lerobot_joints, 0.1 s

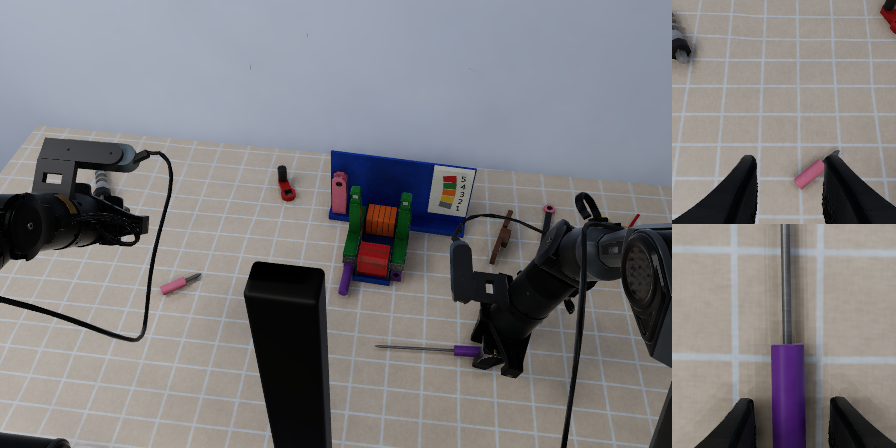R joints 10 109 -50 32 38 -108, 287 -179 14, -1 29 -96, 100 5 0, 34. L joints 4 57 -36 -5 27 4, 287 298 206, 72 2 -69, 2 -100 0, 27. Camera -191 -49 766, 67 10 -74, 15 -99 0
{"right_j1.pos": 9.9, "right_j2.pos": 108.7, "right_j3.pos": -50.5, "right_j4.pos": 31.7, "right_j5.pos": 38.0, "right_j6.pos": -107.9, "right_grip.pos": 34, "left_j1.pos": 4.0, "left_j2.pos": 57.1, "left_j3.pos": -36.1, "left_j4.pos": -5.4, "left_j5.pos": 27.4, "left_j6.pos": 4.1, "left_grip.pos": 27}

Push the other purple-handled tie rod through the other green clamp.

{"right_j1.pos": 9.9, "right_j2.pos": 108.9, "right_j3.pos": -50.4, "right_j4.pos": 31.6, "right_j5.pos": 38.1, "right_j6.pos": -107.9, "right_grip.pos": 31, "left_j1.pos": 4.0, "left_j2.pos": 57.1, "left_j3.pos": -36.1, "left_j4.pos": -5.4, "left_j5.pos": 27.4, "left_j6.pos": 4.1, "left_grip.pos": 28}
